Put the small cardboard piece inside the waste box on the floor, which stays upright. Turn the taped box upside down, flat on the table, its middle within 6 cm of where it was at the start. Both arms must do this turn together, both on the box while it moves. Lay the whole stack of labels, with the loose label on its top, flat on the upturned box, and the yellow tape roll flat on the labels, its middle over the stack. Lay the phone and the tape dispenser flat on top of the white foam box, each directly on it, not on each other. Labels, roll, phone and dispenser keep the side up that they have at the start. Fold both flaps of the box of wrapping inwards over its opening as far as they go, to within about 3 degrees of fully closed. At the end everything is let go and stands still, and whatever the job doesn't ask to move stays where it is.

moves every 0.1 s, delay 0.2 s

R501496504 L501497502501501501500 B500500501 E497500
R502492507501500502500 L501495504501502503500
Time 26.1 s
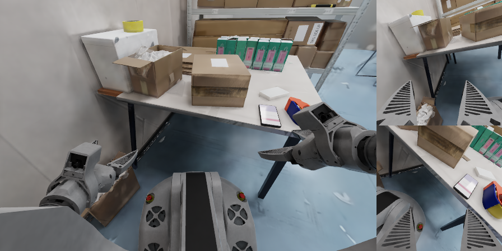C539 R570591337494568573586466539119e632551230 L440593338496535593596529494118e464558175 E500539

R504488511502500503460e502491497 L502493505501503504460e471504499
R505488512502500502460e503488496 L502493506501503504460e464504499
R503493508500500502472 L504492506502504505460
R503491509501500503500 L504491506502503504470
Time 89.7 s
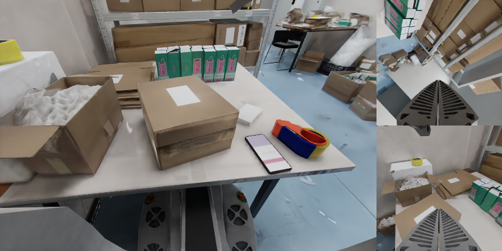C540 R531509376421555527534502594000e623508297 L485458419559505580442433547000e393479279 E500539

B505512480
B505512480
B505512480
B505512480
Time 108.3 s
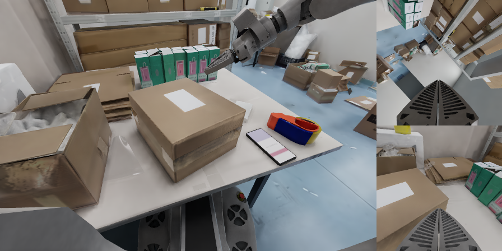C539 R513554399420559509505491599000e607497309 L480454417558505581441433546000e390474276 E500539

hold
L502505499499500500500e501499500
L508519497495500501500e503495499
L516538491489501504500e506489498
L520555485485501507500e509483496
L518571478481500509500e512478492
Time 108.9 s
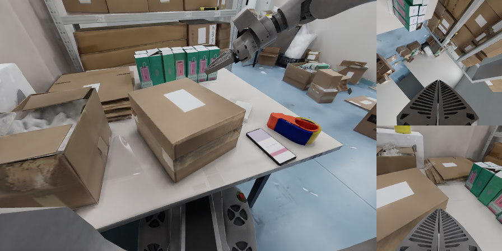C539 R513554399420560509504490599000e607497309 L480457417558508581441435548000e390474276 E500539

L510582469478498510500e513475488
L498588460476496512500e514473484
L481590452475494513500e515472480
L465588445475491513500e515473475
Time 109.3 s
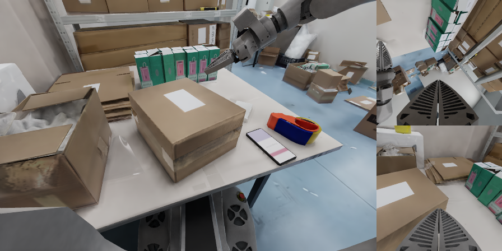C539 R513553399420560509504490599000e607497309 L485493408554541574447448567000e395465273 E500539

L453579437475489513500e514475472
L445569433476488512500e514478471
L443557432478487510500e512481471
L448543435481487508500e510485472
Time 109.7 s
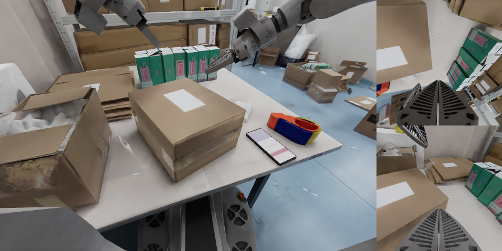C539 R513553399420560509504490599000e607497309 L470532385535574557444468576000e401456265 E500539

L455531443484488506500e508488475
L466521455488491504500e506492481
L481510472493495503500e504495487
L493503487498498501500e502498494
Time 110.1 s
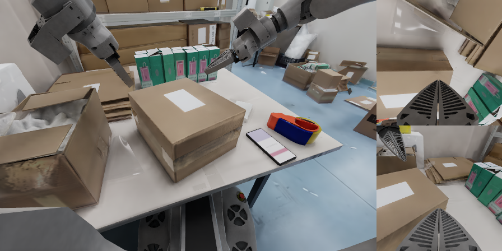C539 R513553399420560509504490599000e607497309 L451550360520590539433483572000e404450256 E500539

L498501496
hold
hold
hold
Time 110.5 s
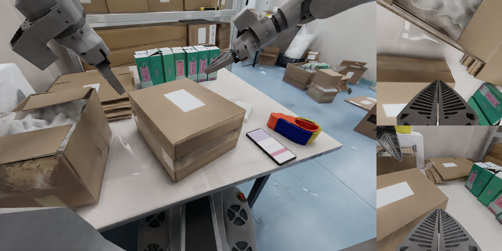C539 R513553399420560509504490599000e607497309 L447552355517592536431485570000e405449253 E500539

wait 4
R498506499 L501506500
R497512499500499501500 L502512501499501500500
R496517498 L503516501
R496519498 L502516501498500500500
R496518498500499501500 L501516501498500499500e491509514
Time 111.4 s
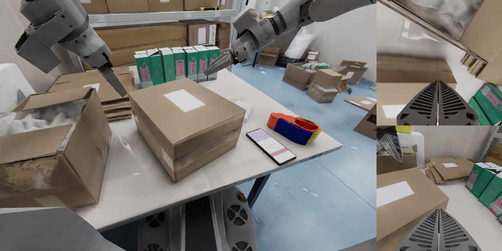C539 R513554399420559509504489599000e607498310 L448553355517592536431485571000e405450253 E500539

R496518497 L501516501e489511514
R497519498 L501517501498500500500
R497518497500499500500 L501517500498501500500
R498520497 L503517501e494508513
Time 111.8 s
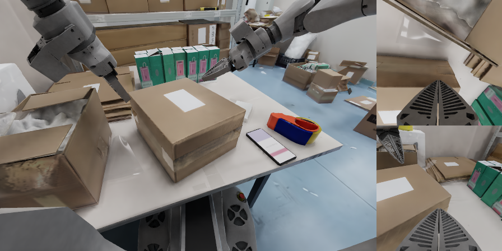C539 R511561398419558509503489599000e607501310 L449560356519592534431487571000e403452258 E500539

R498520497 L502517502498501500500
R498521497499500501500 L502517501
R497519496 L501516502498500500500
R494514494 L506509505e498506512
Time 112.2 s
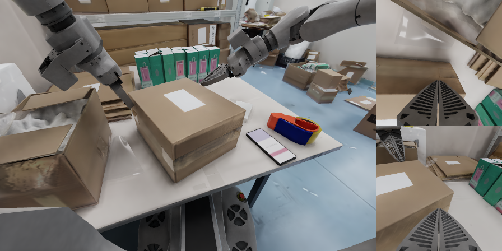C539 R510565398419558508502488599000e607504311 L450565356519593533432489572000e401454262 E500539

R490508492 L510504507e502503513
R493505493 L506504503
R503503495499501500500 L508502505500502499500
R510503496499503500500 L511500509500504499500
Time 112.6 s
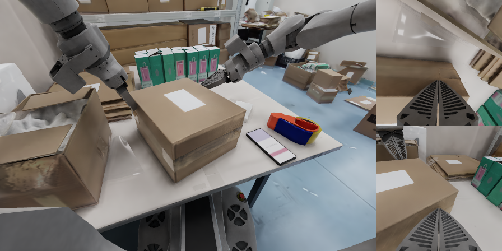C539 R507570396418557508502488599000e608505310 L452569358519593531432489572000e402456267 E500539

R514503496499504500500 L513499511500505499500
R515501497499504500500 L513499512500505499500
R510501497499503500500 L510499509500504499500
R510500497499503500500 L510499509501504499500
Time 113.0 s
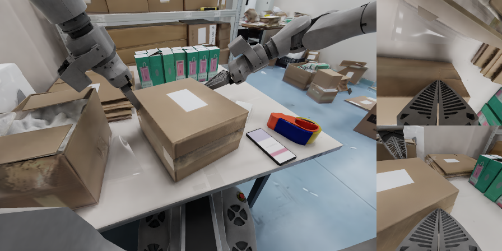C539 R511570396419557512506488599000e611504308 L455569361520593530435490576000e404455270 E500539

R512500497500504500500 L512499511501505499500
R513501498500505500500 L513499512501505499500
R512500498499504500500 L513499511500504499500
R509500497499503500500 L511499509500504499500
